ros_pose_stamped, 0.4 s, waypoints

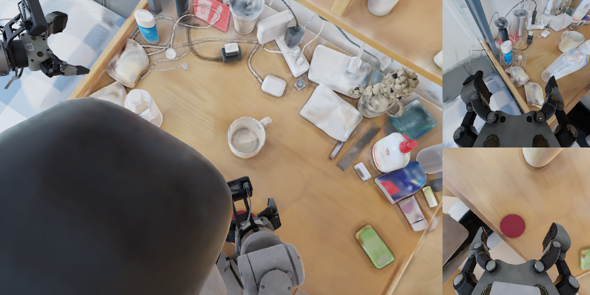R 209 -110 77, 29 32 -90, 77 -64 1, 120. L 316 388 181, 75 -52 -41, -55 -83 4, 117. Camera 163 -72 1056, 14 9 -99, 54 -84 0
right_pose: {position: {x: 0.2090, y: -0.1099, z: 0.0769}, orientation: {x: -0.883, y: -0.413, z: -0.203, w: 0.089}}
right_gripper: {position: 0.1196}
left_pose: {position: {x: 0.3159, y: 0.3879, z: 0.1807}, orientation: {x: 0.808, y: -0.231, z: 0.514, w: 0.174}}
left_gripper: {position: 0.1166}

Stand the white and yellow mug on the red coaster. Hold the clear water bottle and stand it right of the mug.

right_pose: {position: {x: 0.2505, y: -0.0857, z: 0.1115}, orientation: {x: -0.896, y: -0.378, z: -0.218, w: 0.084}}
right_gripper: {position: 0.1206}
left_pose: {position: {x: 0.2909, y: 0.3478, z: 0.1663}, orientation: {x: 0.755, y: -0.279, z: 0.547, w: 0.230}}
left_gripper: {position: 0.1152}
